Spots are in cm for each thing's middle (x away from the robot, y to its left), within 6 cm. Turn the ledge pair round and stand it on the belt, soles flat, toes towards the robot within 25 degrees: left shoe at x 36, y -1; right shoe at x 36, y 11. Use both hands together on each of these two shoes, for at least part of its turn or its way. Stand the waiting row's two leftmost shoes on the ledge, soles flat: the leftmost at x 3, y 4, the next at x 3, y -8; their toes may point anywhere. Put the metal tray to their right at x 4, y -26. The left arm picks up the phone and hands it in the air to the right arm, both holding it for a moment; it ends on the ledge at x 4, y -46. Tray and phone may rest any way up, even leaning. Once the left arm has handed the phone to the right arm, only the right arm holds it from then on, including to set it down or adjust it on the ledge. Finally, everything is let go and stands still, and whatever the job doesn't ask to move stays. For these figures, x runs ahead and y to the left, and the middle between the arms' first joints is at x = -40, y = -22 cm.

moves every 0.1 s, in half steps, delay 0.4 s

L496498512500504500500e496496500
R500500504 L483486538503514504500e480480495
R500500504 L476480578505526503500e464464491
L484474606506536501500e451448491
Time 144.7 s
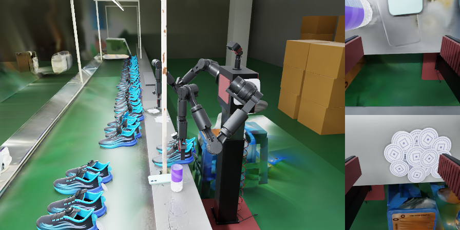C520 R470678786498600500489500599087e514646817 L511678566499600500489500599087e552649543

L506478620506538496500e445438490
L532484617505536489500e447432489
L552490600505532482500e452430489
L561494574503524481500e460436491
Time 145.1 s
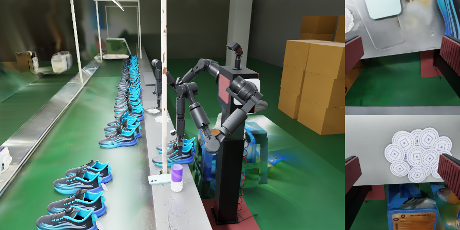C520 R470678786498600500489500599087e515646817 L509676578500600504502496600087e548646543

L556494549500514482500e471450492
L535494524498508490500e482466495
L509494505e493484496
L497496496
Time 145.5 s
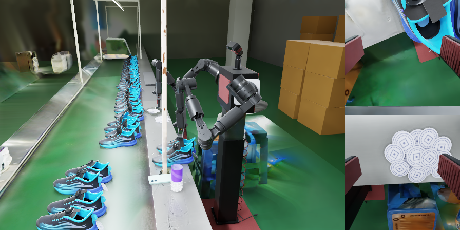C520 R470678786498600500489500599087e514646817 L518675602512599508525489596087e539634541

L496496496
L496496496
L495496497
L493494496
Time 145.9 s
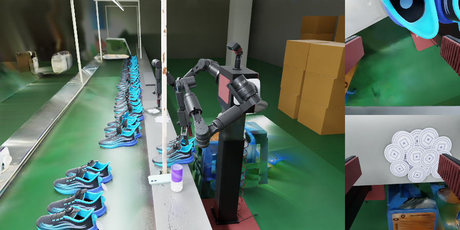C520 R470678786498600500489500599087e514646817 L525674607519598507529487595087e535628541

L496496496
hold
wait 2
L490498502500496500500e497502505
L465498507500488500500e488504519
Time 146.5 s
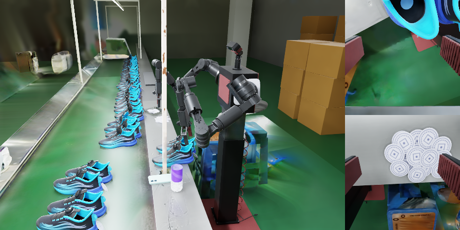C520 R470678786498600500489500599087e514646817 L525674607519598507529488595087e535628541

L435496514497478501500e479506537
L413496517494470499500e469506556
L404496516492464498500e465506570
L407498516489460495500e463504578
L420502516487462491500e464500585
L437504513484464487500e467496587
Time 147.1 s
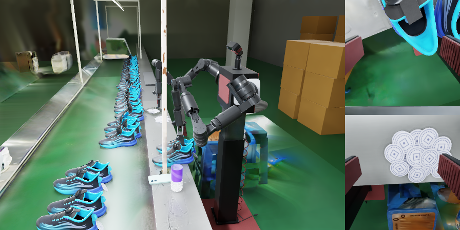C520 R470678786498600500489500599087e514646817 L515674608518598507518490598087e532629546

L456504511482468486500e472492582
L473504509484474487500e478492570
L486504506487482491500e486494554
L493502505492490494500e492494534
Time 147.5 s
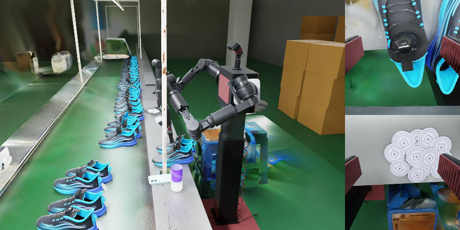C520 R470678786498600500489500599087e514646817 L496674610521598502486501599087e525629562

L498500504e496496516
hold
hold
hold
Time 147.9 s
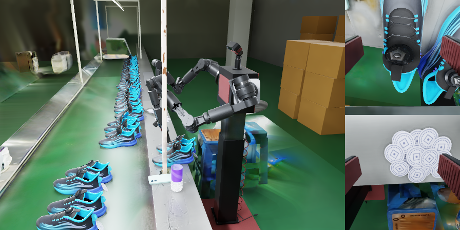C520 R470678786498600500489500599087e514646817 L492675611528596496473512596087e521628573

hold
L504512500
L507522499
L510528498
L510530498
L510528498
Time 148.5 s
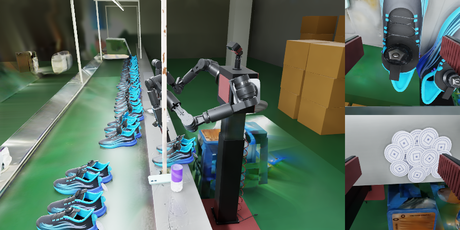C520 R470678786498600500489500599087e514646817 L492675611528596496473512596087e521628574

L510528498
L510530498e509510482
L510530498e509508482
L508528497
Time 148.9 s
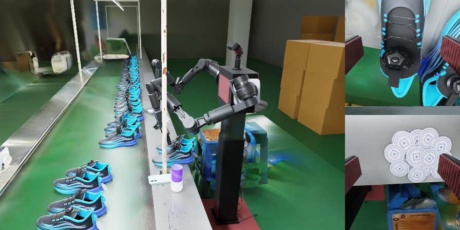C520 R470678786498600500489500599087e514646817 L494680611529596497473512595087e523631573

L510528498
L510528498
L510530498
L510530498
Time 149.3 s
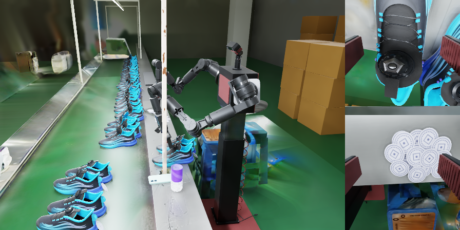C520 R470678786498600500489500599087e514646817 L496686612529596497473511596087e525634571

L510530498
L509528500
L510528498
L505520498
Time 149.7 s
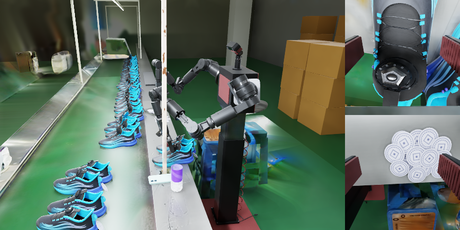C520 R470678786498600500489500599087e514646817 L497692611529596497472512595087e528637569

L505514498
L504512500
L503508499500500500460
L500502500500500500460
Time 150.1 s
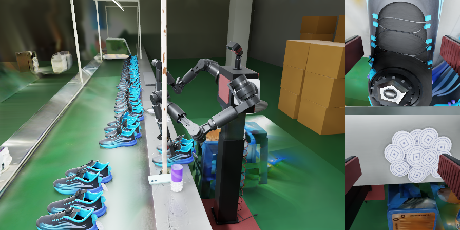C520 R470678786498600500489500599087e514646817 L499697610529596497472512595087e530639568

L500500500500500500460
L503502499500500500460
L503502499498500499460
L501502498498500499460
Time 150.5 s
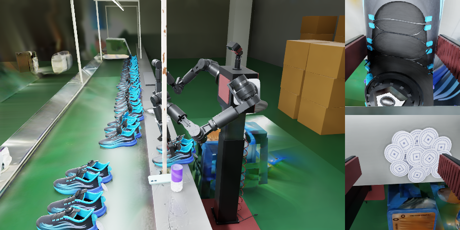C520 R470678786498600500489500599087e514646817 L499698611528596497472511595077e531640568

L500468500
L502434501
L496432498500512500490
L488444496499522497490
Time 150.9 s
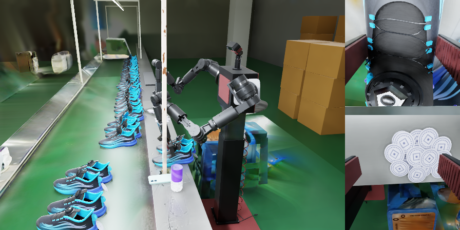C520 R470678786498600500489500599087e514646817 L499698611528596497472511595075e530640568

L486450497497524496490
L483452498496526496490
L480454499496526494490
L478454500495526493490
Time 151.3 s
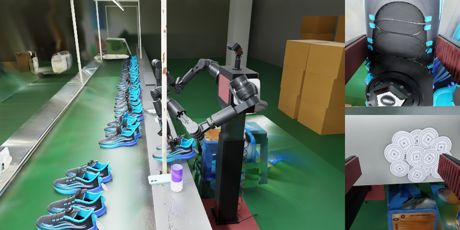C520 R470678786498600500489500599087e514646817 L499688610529595494478513597075e527636570

L474454503493526492490
L471454503494528490490e469430538
L468456506493528487490e472424546
L464456504493526487490
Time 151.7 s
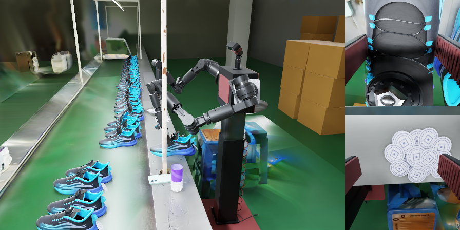C520 R470678786498600500489500599087e514646817 L495679609531594486497515599075e521627575

L462458505491526487490
L460458509491528487490
L474474507492514494490
L491488504
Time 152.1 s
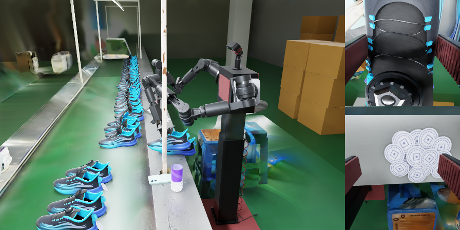C520 R470678786498600500489500599087e514646817 L489669610535590474523519596075e515612587

hold
hold
hold
L499498538505516503490e503496520
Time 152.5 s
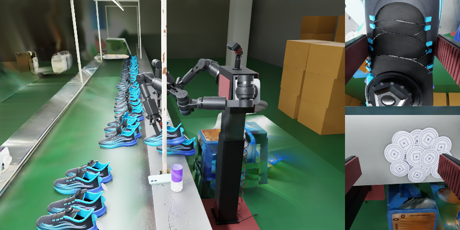C520 R470678786498600500489500599087e514646817 L484664612537587466536521591075e514602599

L497488633517556506490e512486564
L515476741528600512490e529472616
L554466796531620514490e545466637
L588468773526616511490e553470626
L580478682513578509490e542480584
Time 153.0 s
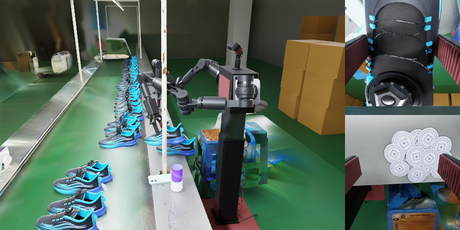C520 R470678786498600500489500599087e514646817 L483664617533588465544519588075e515601603

L541492579504532504490e521490538
L507498517502506501490
hold
hold
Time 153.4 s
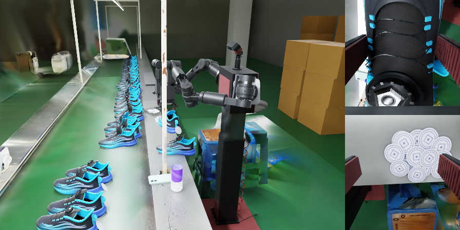C520 R470678786498600500489500599087e514646817 L497658673498596472595511529075e522596625

hold
hold
R501502494498498499500e501500498
R503506477492492494500e497500492
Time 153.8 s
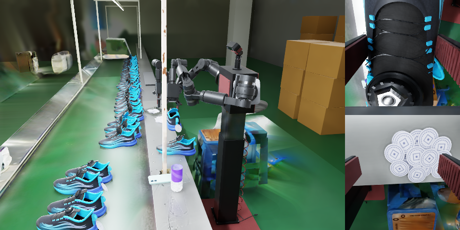C520 R471678786498600500489500599087e514646817 L498658675497596472596511527075e524595628

R507512452484486487500e495500484
R511514425474480480500e492500476
R516512403467476477500e489498468
R522506386459472475500e488498462
R527498372454470472500e486496457
R531486363450472470500e484494452
R533472360446474470500e485492450
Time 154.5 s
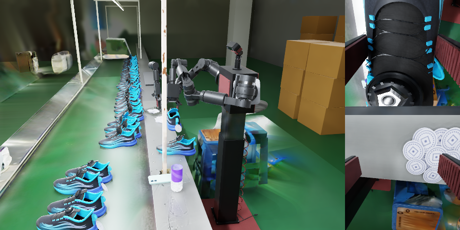C520 R473680772512598484476519595087e513645813 L498658675497596472596511527075e524595628

R533462360443476471500e485492450
R530452365445480472500e487490451
R526444374446486473500e487488451
R520440385450490475500e490488454
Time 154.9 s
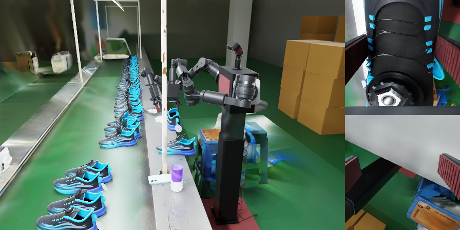C520 R478679749534585459466551579087e510644805 L498658675497596472596511527075e524595628

R514442402455494477500e490488457
R509448417463496481500e492488462
R504456435470500485500e493490470
R501468453479500487500e496492478
